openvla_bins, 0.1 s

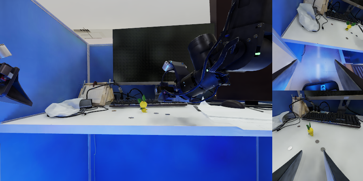R 105 31 420, -39 40 83, 91 4 41, 52. L -263 36 253, 18 55 82, 97 -24 -6, 88. Camera 94, -1 -100 0

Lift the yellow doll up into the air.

122 132 137 128 123 126 151 128 128 128 128 128 128 255
